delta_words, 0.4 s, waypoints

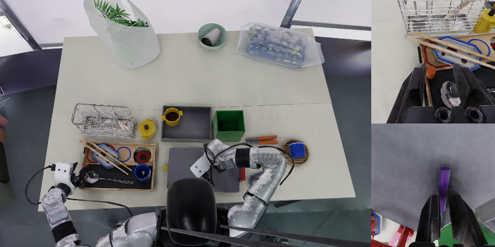R 102 1054 260, 1 100 2, -66 -1 76, 9. L -366 988 232, 20 56 80, 98 -5 -20, 34. Camera 1103, 0 93 37, 100 0 0

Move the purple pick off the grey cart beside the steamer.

R right 1 down 3 near 3 tipnear 1 close 9 L left 9 down 4 near 7 tipnear 3 tipleft 2 open 1
